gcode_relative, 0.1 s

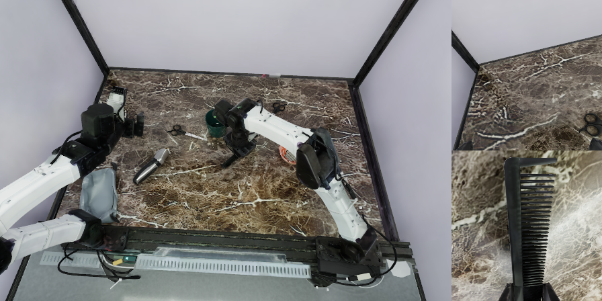R 316 -44 39, -1 -1 -100, -70 -71 1, 22. L 351 321 219, 91 2 -42, -7 -98 -21, 91. Camera -121 -11 866, 48 1 -88, 5 -100 1

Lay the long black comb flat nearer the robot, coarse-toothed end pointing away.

T1 G91 G1 X-0.2 Y-0.2 Z-0.4 A0.0 B0.0 C0.0 S0.0
